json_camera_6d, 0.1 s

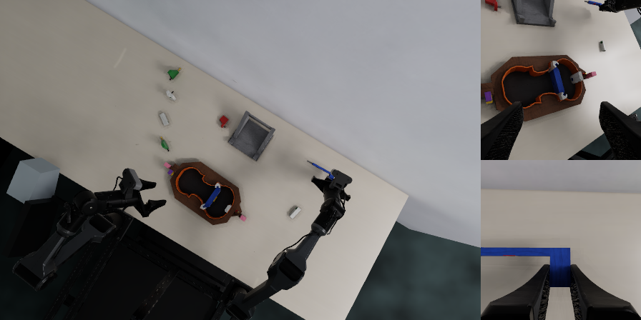R 370 84 1254, 22 -39 89, 88 48 0, 20. L -286 116 1039, 73 -5 68, 54 64 -54, 80. Camera 1314, -1 -8 -100
{"right": {"position": [0.370, 0.084, 1.254], "rotation": [0.427, -0.784, -0.451, 0.877, 0.480, -0.004], "gripper": 0.020}, "left": {"position": [-0.286, 0.116, 1.039], "rotation": [0.410, -0.766, -0.496, 0.542, 0.642, -0.543], "gripper": 0.080}}

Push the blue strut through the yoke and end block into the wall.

{"right": {"position": [0.338, 0.073, 1.237], "rotation": [0.391, -0.801, -0.453, 0.906, 0.422, 0.035], "gripper": 0.000}, "left": {"position": [-0.272, 0.122, 1.032], "rotation": [0.382, -0.825, -0.417, 0.529, 0.565, -0.633], "gripper": 0.076}}
